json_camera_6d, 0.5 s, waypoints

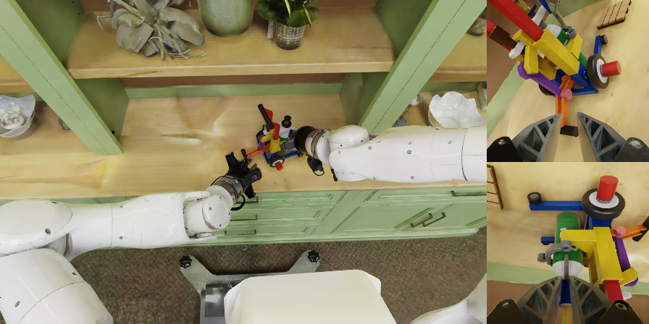R 151 -86 823, -24 -21 95, -94 31 -17, 10. L 27 5 844, 40 -41 82, 46 86 21, 15. Camera 809, 0 -50 -87
{"right": {"position": [0.151, -0.086, 0.823], "rotation": [0.258, 0.929, 0.267, -0.936, 0.308, -0.167], "gripper": 0.010}, "left": {"position": [0.027, 0.005, 0.844], "rotation": [0.791, -0.290, -0.538, 0.460, 0.863, 0.211], "gripper": 0.015}}

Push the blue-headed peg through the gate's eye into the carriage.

{"right": {"position": [0.152, -0.080, 0.835], "rotation": [0.261, 0.931, 0.255, -0.937, 0.308, -0.165], "gripper": 0.000}, "left": {"position": [0.028, 0.004, 0.844], "rotation": [0.791, -0.291, -0.539, 0.461, 0.862, 0.212], "gripper": 0.015}}
